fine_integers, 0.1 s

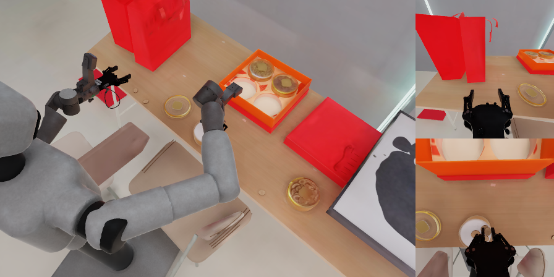R 548 -235 68, 20 -6 -98, -27 -96 0, 19. L 569 231 134, 96 -16 -25, -16 -99 1, 70. Camera -52 -515 1096, 45 25 -86, 47 -88 0
54752,-23531,6754,30690,-4156,3165,1892,56909,23126,13385,23946,-1812,18576,7020

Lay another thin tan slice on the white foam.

56008,-21961,6948,30799,-3787,3279,1325,56909,23125,13385,23946,-1813,18576,7020
